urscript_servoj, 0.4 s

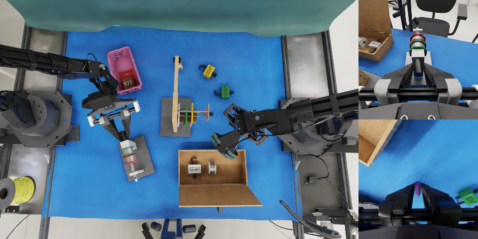R joints 7 -1 48 -6 51 -35, -7 -241 30, 12 -15 -98, 69 72 -3, 10. L joints 26 8 48 -73 72 145, -63 155 113, -88 -31 -36, -33 94 -1, 18. Camera -132 -15 771, 19 0 -98, 2 -100 1
servoj([0.1297, -0.0173, 0.8357, -0.1006, 0.8861, -0.6092]) # right
rq_move(214) # right
servoj([0.4570, 0.1316, 0.8332, -1.2802, 1.2558, 2.5333]) # left
rq_move(186) # left

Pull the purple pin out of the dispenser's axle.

servoj([0.1270, 0.0213, 0.8602, -0.1054, 0.8381, -0.5987]) # right
rq_move(243) # right
rq_move(199) # left
